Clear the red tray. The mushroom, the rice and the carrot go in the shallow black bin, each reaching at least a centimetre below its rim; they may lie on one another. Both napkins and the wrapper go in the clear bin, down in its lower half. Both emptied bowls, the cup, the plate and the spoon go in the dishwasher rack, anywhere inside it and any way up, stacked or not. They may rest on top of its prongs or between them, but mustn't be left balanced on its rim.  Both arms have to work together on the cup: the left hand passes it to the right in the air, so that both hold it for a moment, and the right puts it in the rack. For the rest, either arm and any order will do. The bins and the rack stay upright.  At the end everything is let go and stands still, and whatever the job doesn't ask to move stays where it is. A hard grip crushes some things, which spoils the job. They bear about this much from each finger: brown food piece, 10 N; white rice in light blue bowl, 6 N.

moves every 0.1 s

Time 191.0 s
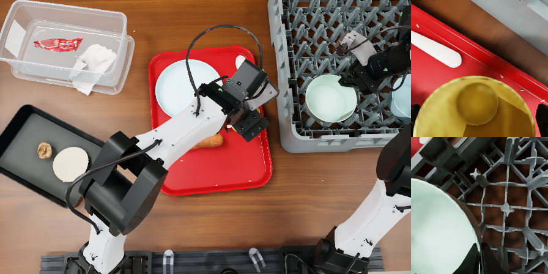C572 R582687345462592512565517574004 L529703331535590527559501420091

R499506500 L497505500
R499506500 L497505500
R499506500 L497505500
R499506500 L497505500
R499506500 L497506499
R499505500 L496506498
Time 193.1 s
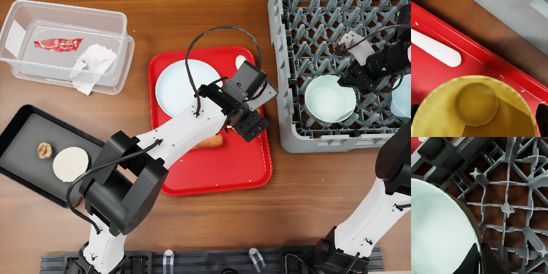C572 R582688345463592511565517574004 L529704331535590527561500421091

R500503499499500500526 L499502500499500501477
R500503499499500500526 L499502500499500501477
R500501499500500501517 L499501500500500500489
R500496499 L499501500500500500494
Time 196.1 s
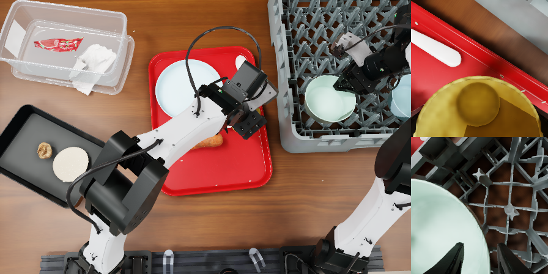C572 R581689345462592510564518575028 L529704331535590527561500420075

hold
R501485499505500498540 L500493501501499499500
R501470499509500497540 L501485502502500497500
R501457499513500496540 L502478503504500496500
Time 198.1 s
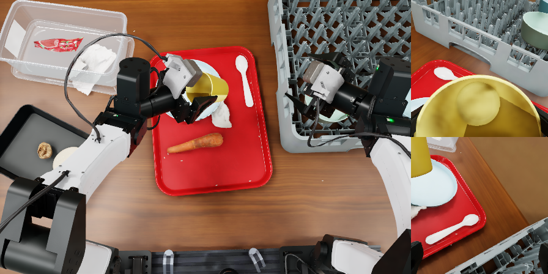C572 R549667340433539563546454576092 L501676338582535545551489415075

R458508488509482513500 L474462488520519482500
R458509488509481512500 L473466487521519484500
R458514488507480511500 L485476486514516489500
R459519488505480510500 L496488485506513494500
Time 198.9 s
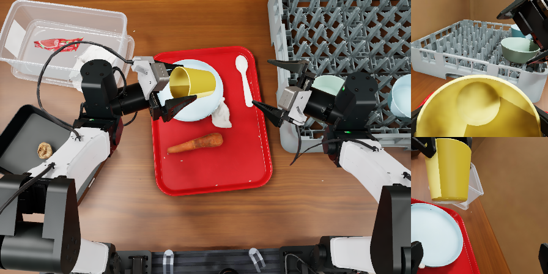C572 R530666335411510545528435570092 L493668336592514536537499407075

R482518495495491503500 L501490496503503498500
R485516497495493503500 L500490496503503498500
R486512498498493503500 L500491496503503498500
R485513499498493502500 L500491497503503498500
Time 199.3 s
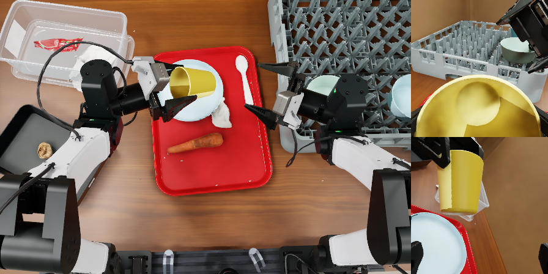C572 R525668333407505536523432570092 L493668336592514536537499407075

R486514499496494502500 L500491497503503498500
R487512500498494502500 L500491497502502498500
R487511501498495502500 L500490497502502498500
R487511501497495502500 L500490497503502498500
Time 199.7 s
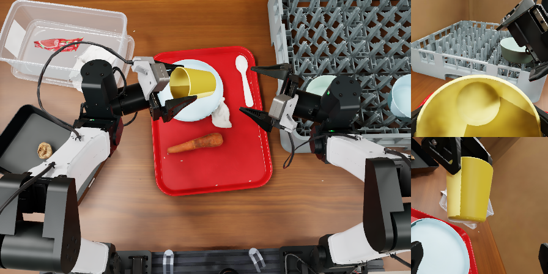C572 R522669332405503530520430569092 L493668336592514536536499407075

R490509502497497501500 L500490497503502498500
R493508504496498501500 L500491497502502498500
R495507505496499501500 L500491497502502498500
R495507506496500501500 L500491497502502498500
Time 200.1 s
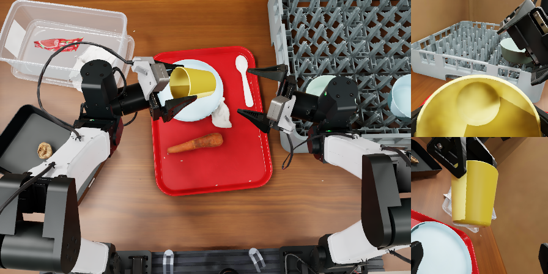C572 R521670331404502528518430569092 L493668336592514536536500407075

R495507506496500501500 L500491497502502498500
R496506506496500501500 L500491497502502498500
R496507506496500500500 L500491497502502498500
R496507506496500500500 L500492497
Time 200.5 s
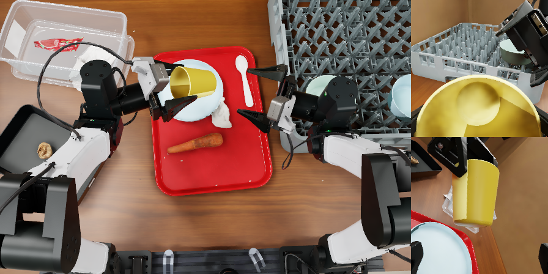C572 R521670331404502528518430569092 L493667336593513535536501407075

R496506506496500500500 L500494498
R496506506497500500500 L499494498
R496505506 L499495499
R496505507 L499495499
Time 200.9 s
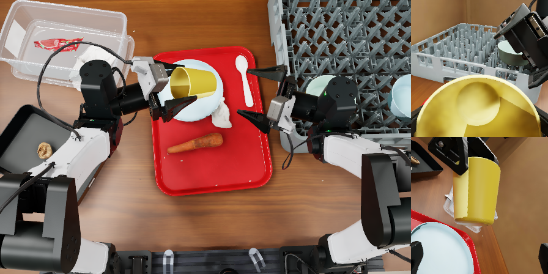C572 R521670331404502527518431570092 L493667335593512535535500406075

R496505507 L499495499
R496505507 L499495499
R496505507 L499495500
R496505507 L500495500
R497504506 L500495499
R498502505 L500495499
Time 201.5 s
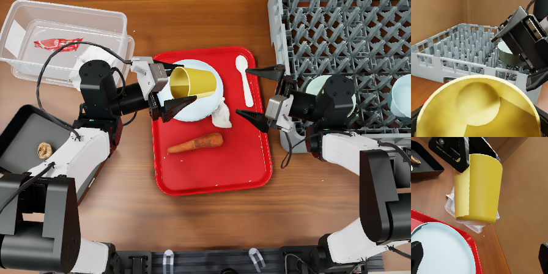C572 R520671332404503527517432571092 L493667335593512535535500406075

R499501504 L500495499
R499500503 L500495499
R500501503 L500495499
R500501503 L500496499
R500501503 L500496500
R500501503 L500496500
R500501503 L500497500
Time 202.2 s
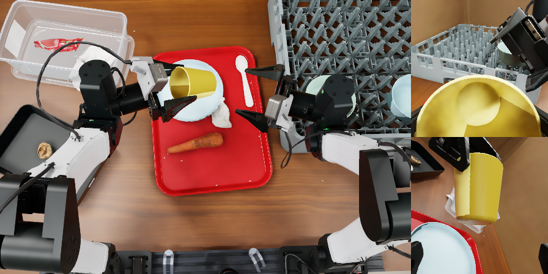C572 R520671332404503526517432571092 L493667335593512535535500406075

R500500503 L500497500
R500500502 L500497500
L500497500
L500497500
L500497500
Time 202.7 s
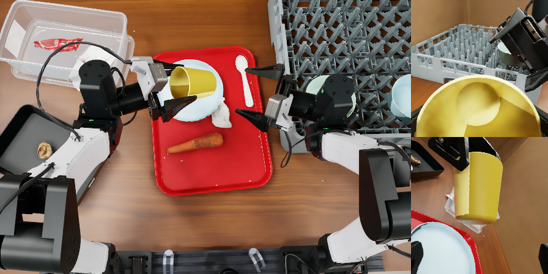C572 R520671332404503526517432571092 L493667335593512535535500406075

L500497500
hold
hold
hold
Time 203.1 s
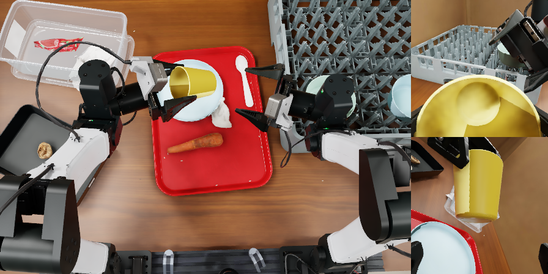C572 R520671332404503527518432571092 L493666335593511535535501406075

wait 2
R485502503
R470503505
R462504507
R473502508
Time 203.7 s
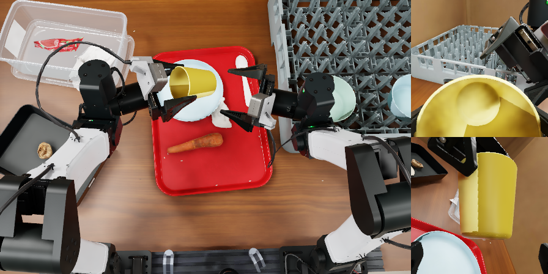C572 R510673333403504524515433573092 L493666335593511535535501406075

R479499511502504501500
R482498511502504501500
R482498509501503501500
R485498508
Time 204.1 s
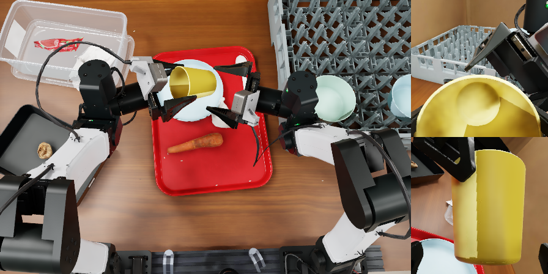C572 R503674335403504526517433573092 L493666335593511535535501406075

R488497507
R490497506
R492498505
R493498505
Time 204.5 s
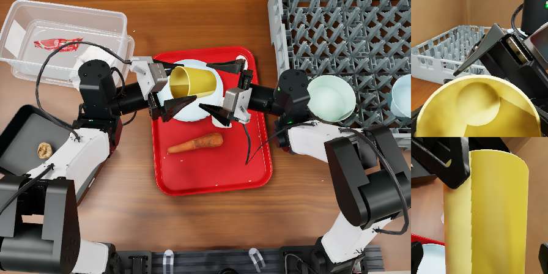C572 R499673337404503527518433572092 L493666335593511535535501406075

R493499505
R492499504
R495499503
R498499502
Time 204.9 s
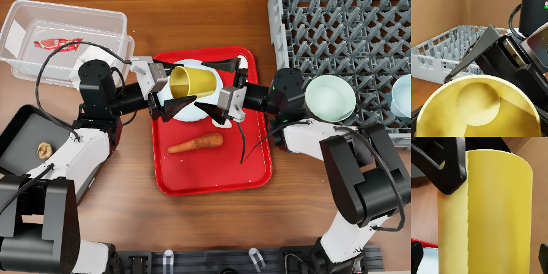C572 R497673337404503527518433572092 L493666335593511535535501406075

hold
hold
hold
hold
R500500500501500500462
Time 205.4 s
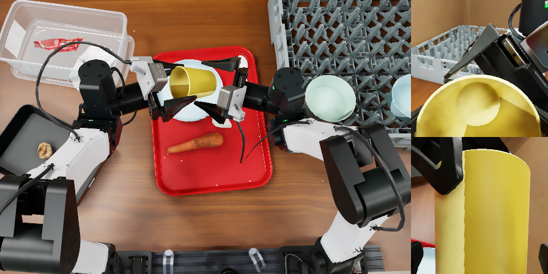C572 R497673338404503527518433572092 L493666335593511535535501406075

R500500500500500500462
R500500500500500500482
R500500500501500500491
R500500500501500500491
R500500500500500500491
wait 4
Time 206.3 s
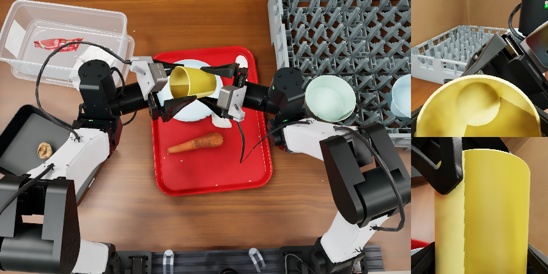C572 R497673338404503527518433572064 L493666335593511535535501406075

L500500500500500500518
L500500500500500500518
L500500500500500500511
hold
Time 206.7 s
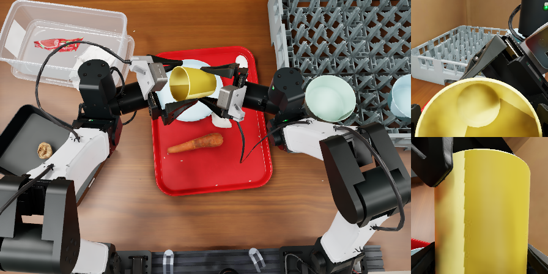C572 R497673338404503527518433572064 L493666335593511535535501406091

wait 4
R512491504
R524483508
R533472511
R529467508506499502490
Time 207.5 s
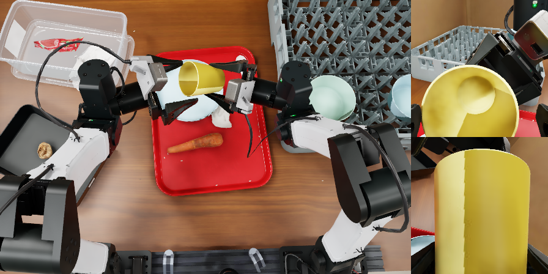C572 R503673342405506530519437575064 L493666335593511535535501406091

R528461504508497502490
R529463503506496501490
R536460506505497501490
R528463503508497501490
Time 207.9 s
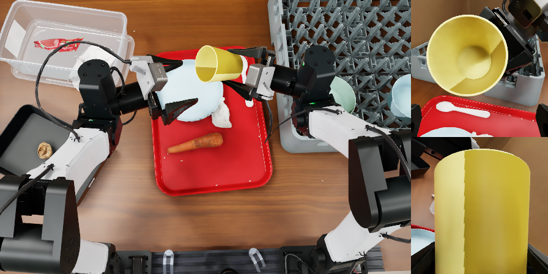C572 R512665346405505530520437575064 L493666335593511535535501406091

R528465502506498500490
R531469503503500500490
R538465507503502500490
R529468504505501500490
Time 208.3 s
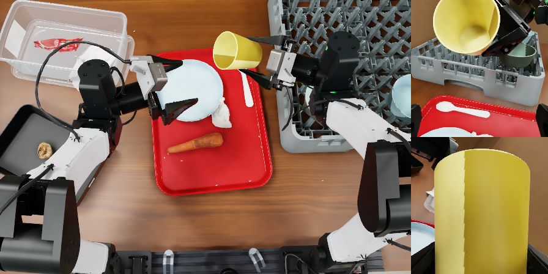C572 R522660350406506533523441577064 L493666335593511535535501406091

R527475505501505500490 L500508496497498504500
R529482507495509500490 L500515491493495508500
R534487512491514499490 L500518490495494512500
R534487516491518499490 L499518490498493515500
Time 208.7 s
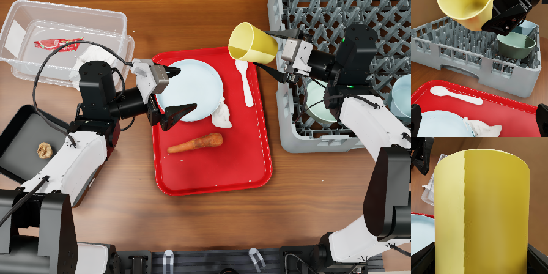C572 R530660353409512540530451582064 L492669332591521536538492408091

R531488517492520499490 L501523490498495517500
R529491517490521500490 L501523491499496518500
R529493517489522500490 L501522493500497519500
R530494518488522501490 L501518495501498519500
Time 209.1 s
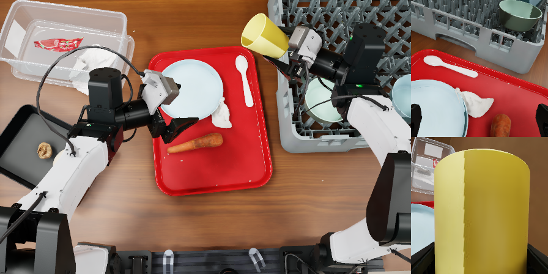C572 R537664358419521555546465582064 L492678327585540535543489410091

R531494518489523501490 L500514497502499519500
R531493518489523501490 L500513498502500519500
R531494518489524501490 L500513497502501519500
R531492518490524501490 L500513497502502519500
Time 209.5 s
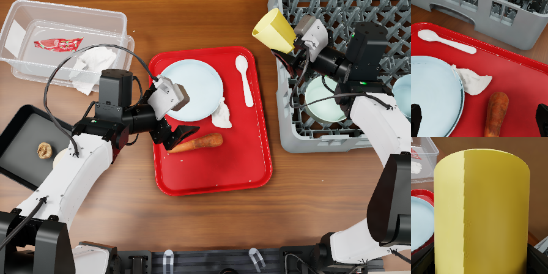C572 R543668363430531565561477576064 L492682324577554532544491411091

R532493518490525501490 L499513497502503519500
R533494518490525501490 L499512497502504519500
R533495519490525501490 L500514497501505519500
R533497519490526501490 L500516497500506520500
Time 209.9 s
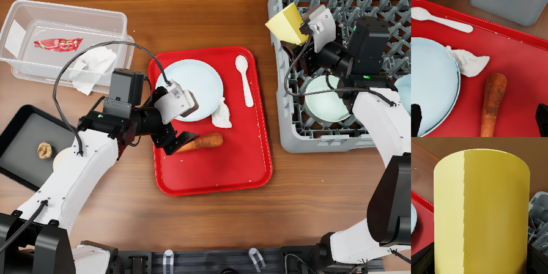C572 R552670368449543575579489560064 L492686320567569527542495409091

R532500520490526501490 L499519497499506520500
R532506519489526501490 L499522497498507520500
R532510519488526501490 L498522496498507519500
R531511519489526501490 L499521496498508519500
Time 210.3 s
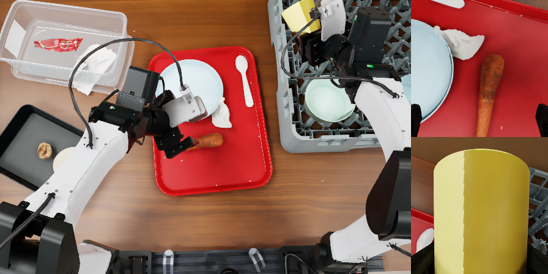C572 R561673373469554578592496539064 L492690318555581520537498407091

R528508518491525501490 L499520496498508518500
R523506516492522501490 L499518497499508516500
R519504513494518501490 L498517498499507514500
R513500510497512500490 L499513499500505510500
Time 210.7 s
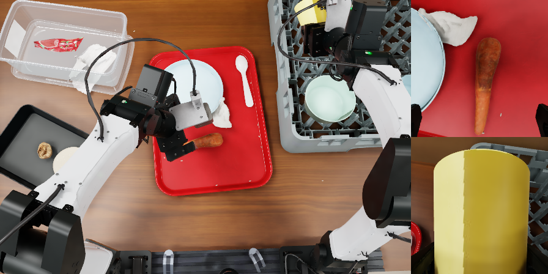C572 R568677378485562577598500519064 L492693316545588515531500405091

R511500508498510500490 L500512500499505509500
R509500507498509500490 L500512498499505508500
R508501507498509500490 L500512498498505508500
R508501507498508500490 L500512497498505508500
